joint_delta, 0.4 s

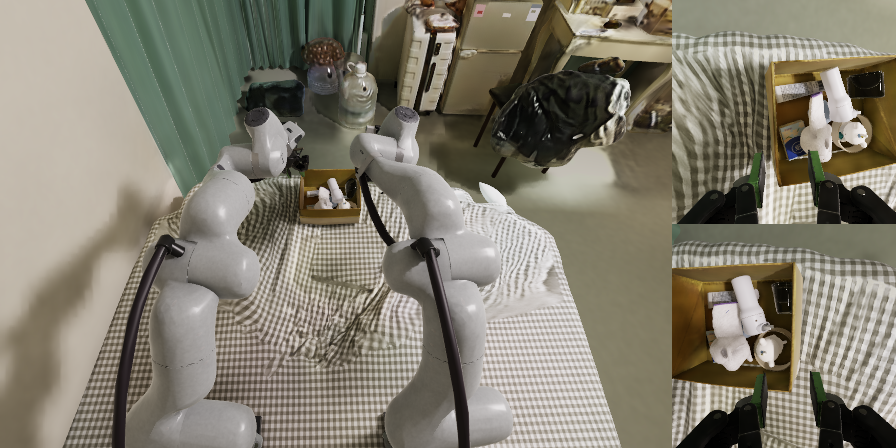R joints 6 34 -2 -82 16 128 -5, 765 -165 240, 21 21 -95, 5 -98 -21, 41. L joints -6 38 -6 -79 -8 133 -3, 784 80 246, 27 -22 -94, -6 -98 21, 41. Camera -90 -16 1215, 56 -3 -83, -3 -100 1

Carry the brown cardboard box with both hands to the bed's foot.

R501471494455490521500501 L506452504429503488502501
